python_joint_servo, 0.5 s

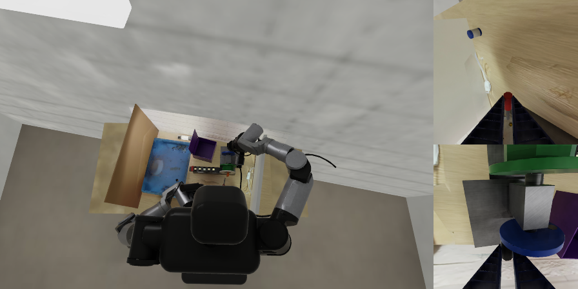R joints 94 -172 -86 -81 85 -51 -37, 433 -112 90, 0 17 -99, 2 99 17, 17. L joints -5 32 -46 -122 36 52 -135, 211 -48 62, 14 -68 -72, 15 73 -66, 13. Camera 66 -12 1362, 30 0 -95, 2 -100 1
right.servo_j([1.633, -3.007, -1.497, -1.415, 1.483, -0.898, -0.646])
right.gripper.move(0.017)
left.servo_j([-0.094, 0.561, -0.802, -2.133, 0.627, 0.915, -2.351])
left.gripper.move(0.013)

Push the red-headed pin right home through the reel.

right.gripper.move(0.000)
left.servo_j([-0.006, 0.466, -0.730, -2.119, 0.590, 0.918, -2.385])
left.gripper.move(0.000)
